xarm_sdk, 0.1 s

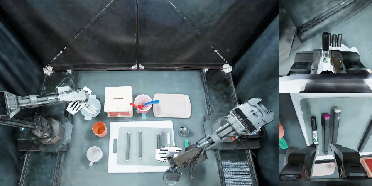R -98 -142 80, 31 8 -95, 3 99 10, 21. L 140 319 109, 24 35 -91, 85 -52 2, 12. Camera -239 -4 1061, 42 -1 -91, -1 -100 0
right.set_servo_cartesian([-98.0, -141.7, 80.4, 174.2, 17.9, 176.3])
right.set_gripper_position(282)
left.set_servo_cartesian([139.6, 319.4, 109.0, 178.7, -24.9, 59.1])
left.set_gripper_position(162)

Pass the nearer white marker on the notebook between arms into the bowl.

right.set_servo_cartesian([-97.2, -156.3, 63.1, 176.4, 18.1, 176.5])
right.set_gripper_position(269)
left.set_servo_cartesian([136.6, 324.9, 95.8, 179.9, -26.5, 59.0])
left.set_gripper_position(0)
